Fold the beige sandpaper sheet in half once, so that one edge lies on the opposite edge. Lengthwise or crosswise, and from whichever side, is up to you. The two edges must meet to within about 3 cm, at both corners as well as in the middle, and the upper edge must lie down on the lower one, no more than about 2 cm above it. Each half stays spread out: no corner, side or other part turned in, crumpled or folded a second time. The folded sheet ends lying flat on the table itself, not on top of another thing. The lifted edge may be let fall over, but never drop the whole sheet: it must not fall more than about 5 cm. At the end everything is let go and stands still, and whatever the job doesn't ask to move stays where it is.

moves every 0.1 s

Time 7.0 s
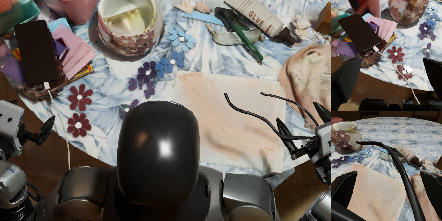C576 R562720304461526588592505540082e552721231 L426722305532558575592500461082e426722244

R493509510499495496491
R485518520497490493491
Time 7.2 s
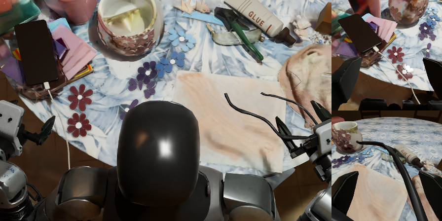C576 R561721306458527587590503543076e552722232 L426722305532558575592500461082e426722244

R483521522497488491495
R482523523496487490491
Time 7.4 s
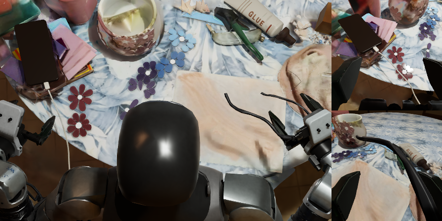C576 R558725310453531583587500550071e554722236 L426722305532558575592500461082e426722244

R482525524496486489491
R484522521496488490495
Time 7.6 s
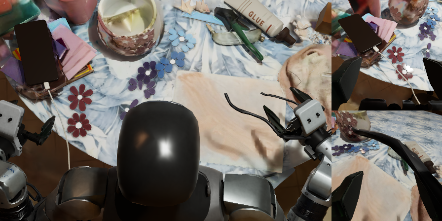C576 R555729314448536578582496557065e557723239 L426722305532558575592500461082e426722244

R484524520496487490491
R483525522496486489491
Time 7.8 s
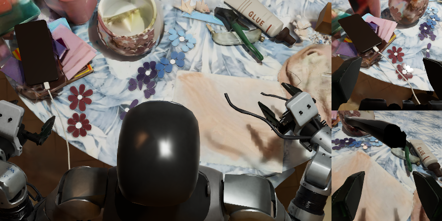C576 R552732318445540573577493563059e559723243 L426722305532558575592500461082e426722244

R486521519497488490495
R485523518496487490490
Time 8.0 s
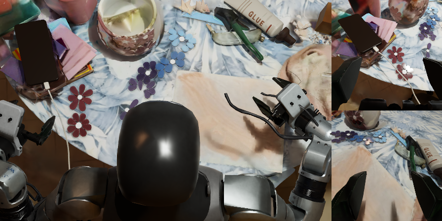C576 R549736322442545568572490569055e560723248 L426722305532558575592500461082e426722244

R484525521496485489491
R487520517497488490495
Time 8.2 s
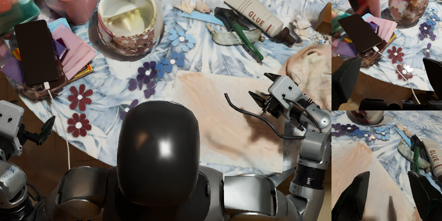C576 R547740326439549562565487575048e562723252 L426722305532558575592500461082e426722244

R487523515495487490491
R486525518495484488491
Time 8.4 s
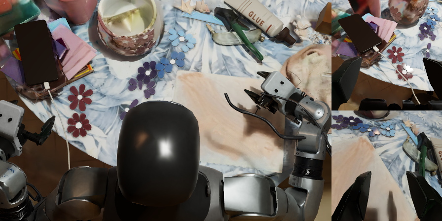C576 R544744328437554556558486580042e562723257 L426722305532558575592500461082e426722244

R485527522495481486492
R487528517495482486500
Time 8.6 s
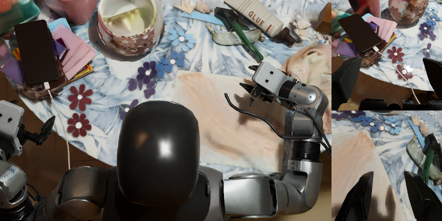C576 R541748333436560547548484586038e563722264 L426722305532558575592500461082e426722244

R492521510496487490500
R494517508497489491500
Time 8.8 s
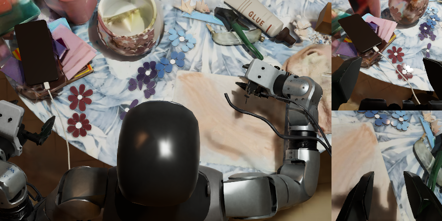C576 R539752334436565540540484590037e562721269 L426722305532558575592500461082e426722244

R495514508498489491500
R495512509499489491500e500491521
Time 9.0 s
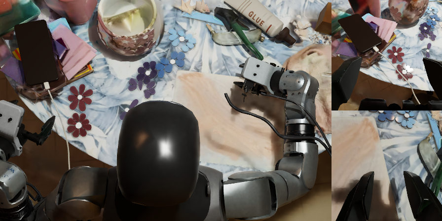C576 R538755335437569535533484593037e562721272 L426722305532558575592500461082e426722244

R496510507499491493500e501491517
R497507506499492494500
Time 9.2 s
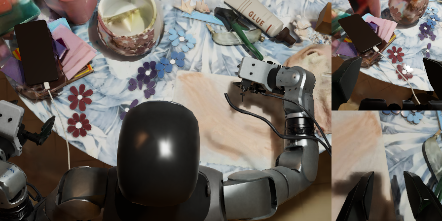C576 R538758336438573530527484595037e562719275 L426722305532558575592500461082e426722244

R496504506500493496500
R499503506500493495500
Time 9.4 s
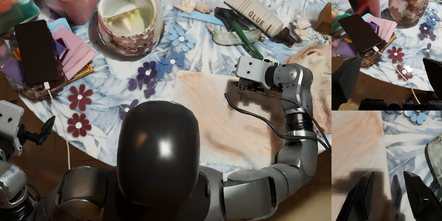C576 R537759336438574527523484596037e561719277 L426722305532558575592500461082e426722244

R499503506500493494500
R498503506500493495500
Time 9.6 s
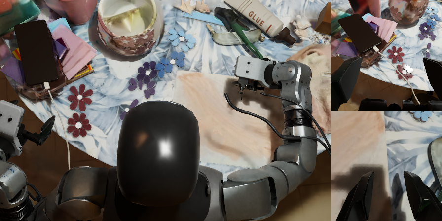C576 R537760337440576524519485597037e561718279 L426722305532558575592500461082e426722244

R497503506500493496500
R498500505500495497500
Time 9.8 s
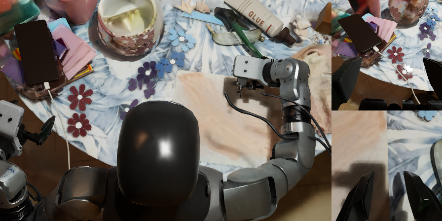C576 R537761337441578521515485598037e560718281 L426722305532558575592500461082e426722244

R499498504501497498500
R499496504
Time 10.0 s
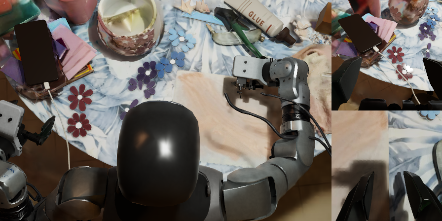C576 R537762337441579520514486598037e560717282 L426722305532558575592500461082e426722244

R498494504
R499494504
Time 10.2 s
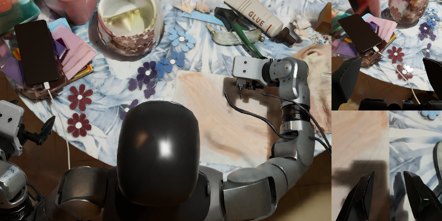C576 R537762337441579520514485598037e560718282 L426722305532558575592500461082e426722244

R498494505
R499495505
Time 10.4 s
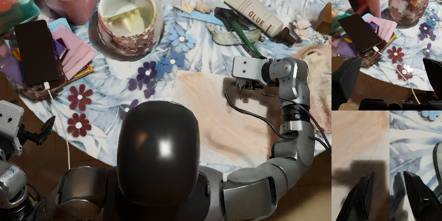C576 R537762337441579520513485598037e560718281 L426722305532558575592500461082e426722244

R500495505
R499495505
R499494505
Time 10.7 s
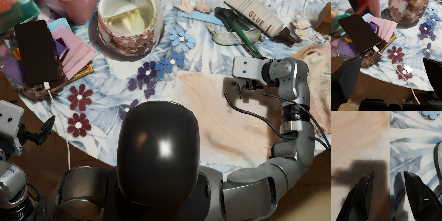C576 R537762337442579520514486598037e560718282 L426722305532558575592500461082e426722244

R499494505
R499494505
R498494505
R499494505
R499494505
R499494505
R499494505
R499494505
R499494505
R499494505
R499495504
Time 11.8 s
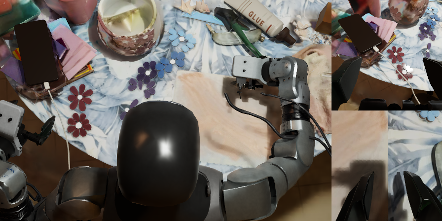C576 R537761338441579520513485598037e560717282 L426722305532558575592500461082e426722244

R500496503
R500498502
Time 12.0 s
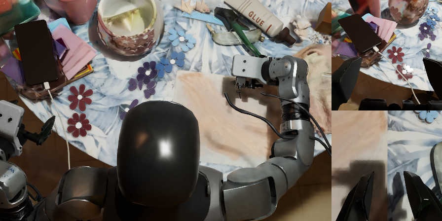C576 R537761338441578520513484598037e560717282 L426722305532558575592500461082e426722244

R500498502
R501498502
R501501501
R501504500500501500500
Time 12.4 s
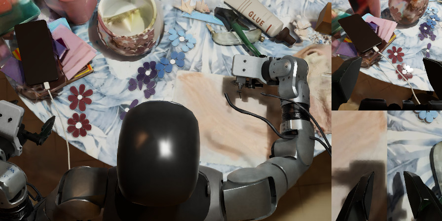C576 R537761338441578520513484598037e560717282 L426722305532558575592500461082e426722244

R500506499
R499507498501501501500
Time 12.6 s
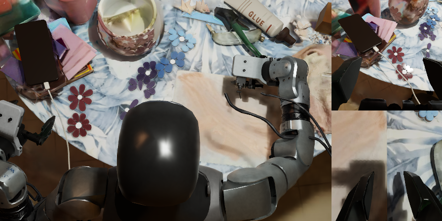C576 R537762338442578521514484598037e560718282 L426722305532558575592500461082e426722244

R499508497
R499508498
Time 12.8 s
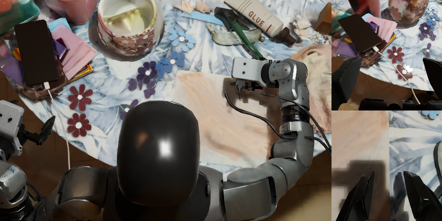C576 R537763337441578521514484598037e560718281 L426722305532558575592500461082e426722244

R499508500
R500508500
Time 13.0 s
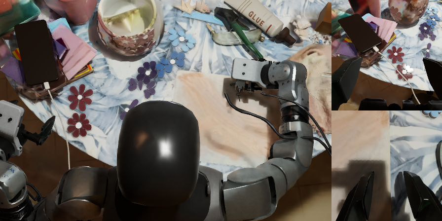C576 R537765337441578522515484598037e559718281 L426722305532558575592500461082e426722244

R500508500
R499507501
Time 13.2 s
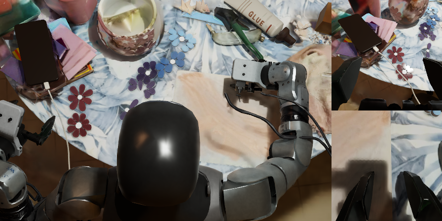C576 R537765337441578521514484598037e559718282 L426722305532558575592500461082e426722244

R500500500
R500500500
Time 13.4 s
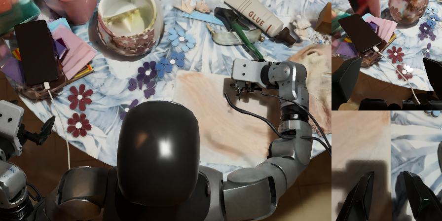C576 R537765337441578522514483598037e559718282 L426722305532558575592500461082e426722244

hold
hold
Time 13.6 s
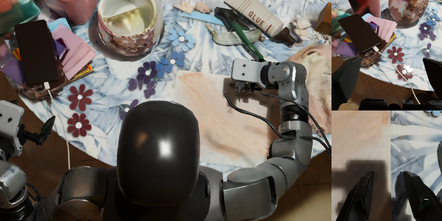C576 R537765337441578522514483598037e559718282 L426722305532558575592500461082e426722244

R501501499499500500462
R501501499500500500462
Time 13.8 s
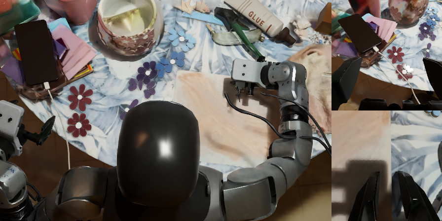C576 R537765337441578521514484598015e559718282 L426722305532558575592500461082e426722244

R500501500500500500477
R499500500500500500492
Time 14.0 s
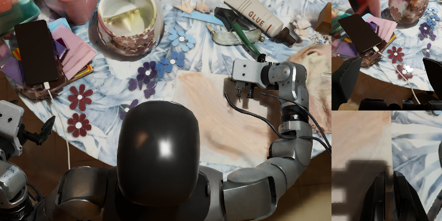C576 R537766337441578521514484598008e559718282 L426722305532558575592500461082e426722244

R500500500500500500492
R500500501500500500492
R494499496
R488498491
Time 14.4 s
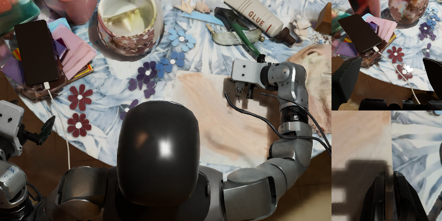C576 R536766336441578521514484598008e559719281 L426722305532558575592500461082e426722244

R479497490
R475496493
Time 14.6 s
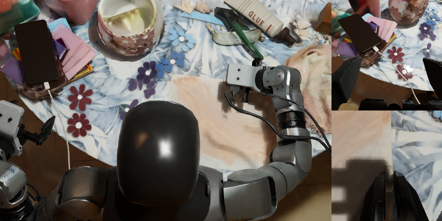C576 R533765334441578521514484598008e559720278 L426722305532558575592500461082e426722244

R482491498503500500492
R491488499504500500492
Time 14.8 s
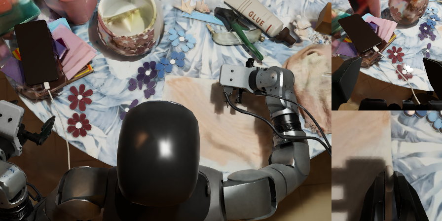C576 R529764333441577522514483598008e559721276 L426722305532558575592500461082e426722244

R498478498506500499492
R500469498507500499492
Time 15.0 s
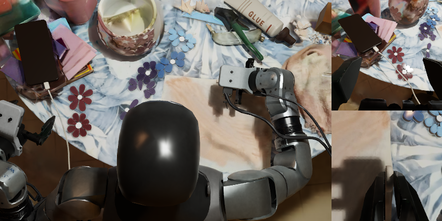C576 R529761333442578524514480597008e561721275 L426722305532558575592500461082e426722244

R499459493510500499492
R497453490511500500492
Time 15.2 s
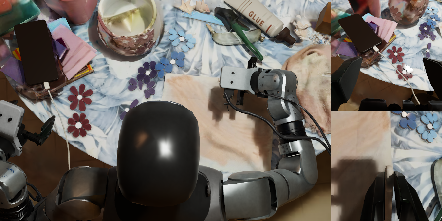C576 R529754331443577528513475596008e563720272 L426722305532558575592500461082e426722244

R496457487511500500492
R495464486510500500492
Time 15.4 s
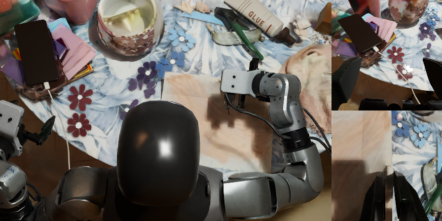C576 R529747329443575533513469594008e565719268 L426722305532558575592500461082e426722244

R497479490506501500492
R499488497504501500492e506494495
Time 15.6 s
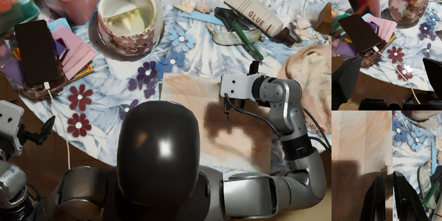C576 R528744327443574536513465593008e566718266 L426722305532558575592500461082e426722244

R501496501e504495499
hold
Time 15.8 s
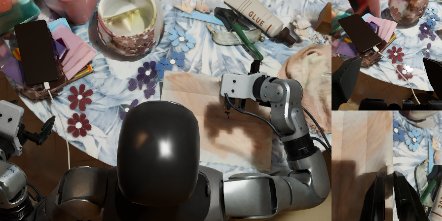C576 R528743328444574537513464592008e567717266 L426722305532558575592500461082e426722244

hold
hold
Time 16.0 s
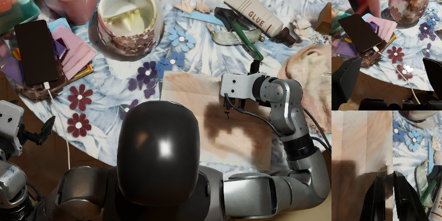C576 R528743328444574537513464592008e567717266 L426722305532558575592500461082e426722244

hold
hold
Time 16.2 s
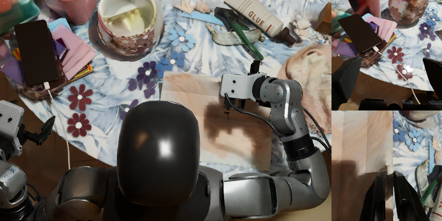C576 R528743327443574537514464592008e567717266 L426722305532558575592500461082e426722244

hold
hold
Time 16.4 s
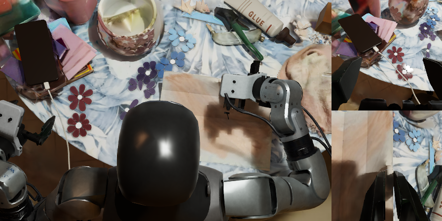C576 R528743327443574537514464592008e567717266 L426722305532558575592500461082e426722244

hold
hold
R498495490501500500492
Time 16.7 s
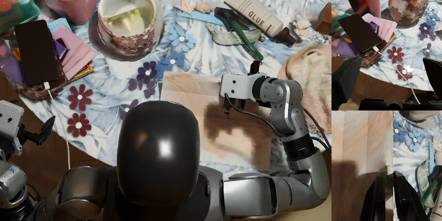C576 R528743327443574537514464592008e567717265 L426722305532558575592500461082e426722244

R496490480503500500492
R494486469506500500492
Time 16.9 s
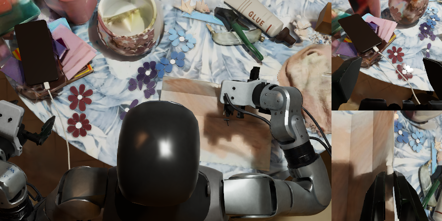C576 R528742322443573538514464592008e567717261 L426722305532558575592500461082e426722244

R493485465509500499492
R494486470509500499492
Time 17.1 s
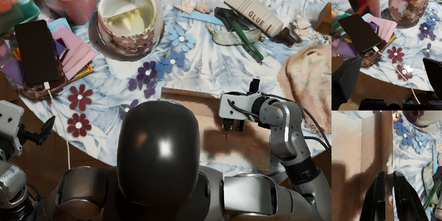C576 R527740315443572540514461591008e567717254 L426722305532558575592500461082e426722244

R494490470510499498492
R494495468511500498492
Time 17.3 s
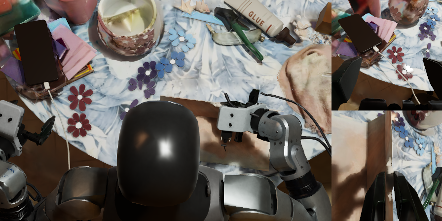C576 R526740309444570543515457589008e566716246 L426722305532558575592500461082e426722244

R494498469510499498492
R493502471511499498492
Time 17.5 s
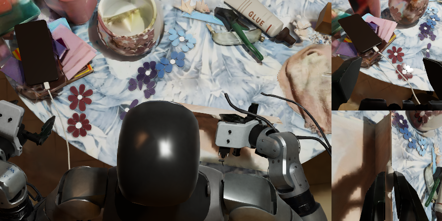C576 R525740304445568548515452586008e564713237 L426722305532558575592500461082e426722244

R493508469511498498492
R493510470509498498492
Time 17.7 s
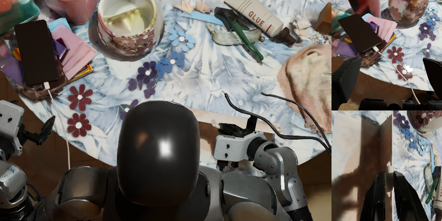C576 R525741298446566552515447583008e560710229 L426722305532558575592500461082e426722244

R491515472509497498492
R491521471509498499492
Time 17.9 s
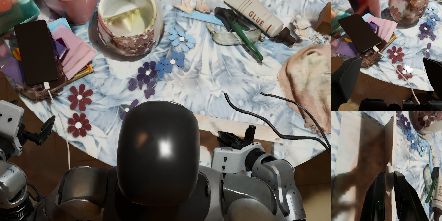C576 R524744294447564556513442580008e556707223 L426722305532558575592500461082e426722244

R492518477506498500492
R492519480505497500492
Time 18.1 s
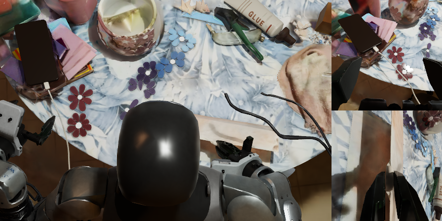C576 R524747291447562558512438577008e553705219 L426722305532558575592500461082e426722244

R491521481505498500492e481500489
R492526479504499500492e480502490
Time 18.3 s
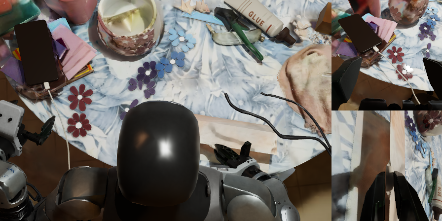C576 R523750289448560561511434574008e550705218 L426722305532558575592500461082e426722244

R493526480503499500492
R493523483
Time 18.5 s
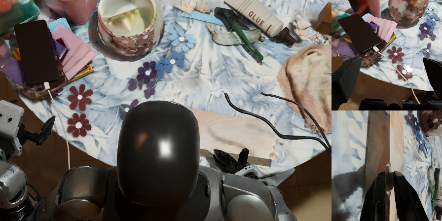C576 R523755286448559562510432572008e548706217 L426722305532558575592500461082e426722244

R493519486501499501492
R493515489
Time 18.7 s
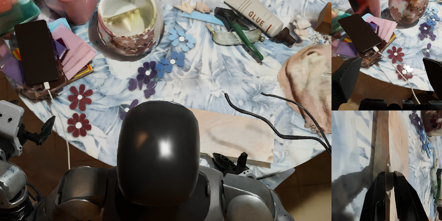C576 R523758285448558563509431571008e547707217 L426722305532558575592500461082e426722244

R493513491501500502492
R493509493
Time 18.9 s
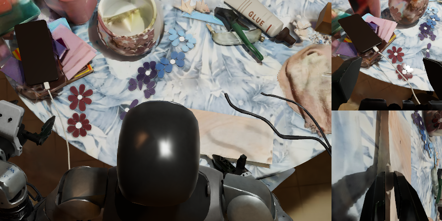C576 R523759284448557564509430570008e547708217 L426722305532558575592500461082e426722244

R493507493
R493504494499499502514
